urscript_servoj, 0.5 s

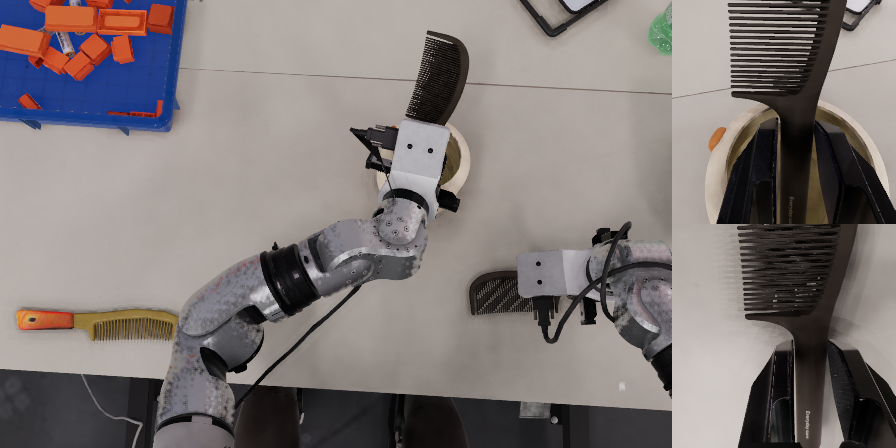R joints -58 -70 65 -1 0 24 70, 266 -228 17, 0 0 -100, 99 12 0, 19. L joints -62 18 -48 9 -78 28 56, 394 -30 105, 81 -22 -54, -20 -98 9, 19. Camera 142 47 835, 20 2 -98, 11 -99 0
servoj([-1.0054, -1.2284, 1.1386, -0.0194, 0.0062, 0.4178, 1.2170]) # right
rq_move(198) # right
servoj([-1.0818, 0.3212, -0.8369, 0.1509, -1.3698, 0.4862, 0.9696]) # left
rq_move(197) # left

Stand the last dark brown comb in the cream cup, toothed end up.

rq_move(255) # right
servoj([-1.0790, 0.3222, -0.8340, 0.1344, -1.3768, 0.4909, 0.9829]) # left
rq_move(146) # left
